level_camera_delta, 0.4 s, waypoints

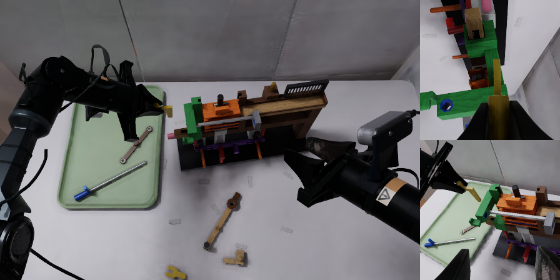R 143 478 198, -60 45 66, 80 31 51, 45. L -114 617 352, 63 75 19, -13 -13 98, 14. Camera 864, 0 91 41, 100 0 0

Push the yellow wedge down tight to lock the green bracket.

R500500500500500500501 L525532496486497490486
